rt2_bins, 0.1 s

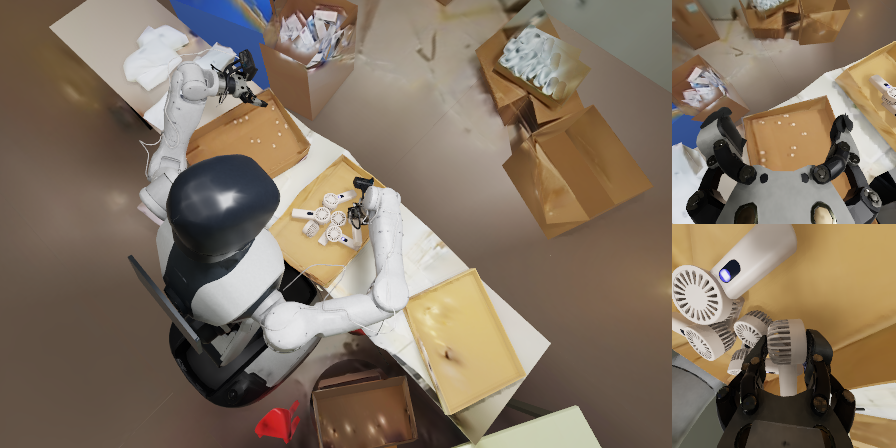R 429 -76 59, -15 28 -95, 64 -70 -31, 48. L 459 440 279, 77 -32 -56, -39 -92 -1, 120. Camera 72 -350 1423, 20 21 -96, 73 -68 0

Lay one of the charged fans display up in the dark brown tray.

0 128 128 146 128 127 129 192 128 128 128 128 128 128 0
